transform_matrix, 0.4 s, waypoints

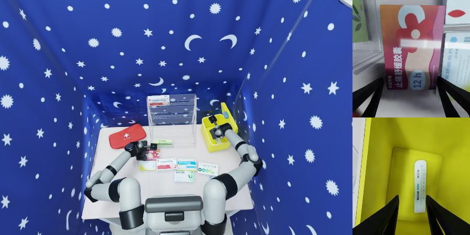R 533 -298 103, 40 7 -91, 36 -93 9, 41. L 439 179 26, 0 -20 -98, -100 1 0, 81. Camera -122 0 1321, 55 -3 -84, -5 -100 0
right matrix: 0.840 0.364 0.403 0.533 0.370 -0.927 0.065 -0.298 0.397 0.094 -0.913 0.103; gripper: 0.041
left matrix: -0.007 -1.000 -0.002 0.439 -0.980 0.007 -0.201 0.179 0.201 0.001 -0.980 0.026; gripper: 0.081

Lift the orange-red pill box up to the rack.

right matrix: 0.838 0.364 0.406 0.517 0.378 -0.924 0.048 -0.273 0.393 0.113 -0.913 0.168; gripper: 0.043
left matrix: -0.019 -1.000 -0.003 0.437 -0.979 0.019 -0.204 0.177 0.204 -0.001 -0.979 0.022; gripper: 0.077
